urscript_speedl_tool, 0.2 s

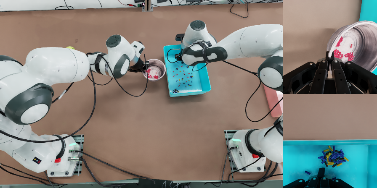R 256 1053 552, 0 100 0, 100 0 7, 2. L -5 957 438, 35 94 3, 93 -35 9, 6. Camera 1069, -2 96 30, 100 2 0

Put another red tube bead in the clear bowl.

speedl(in_tool([-0.027, -0.006, -0.144, 0.00, 0.00, 0.00]), a=5) # right
rq_move(255) # right
speedl(in_tool([0.000, 0.000, 0.000, 0.00, 0.00, 0.00]), a=5) # left
rq_move(254) # left
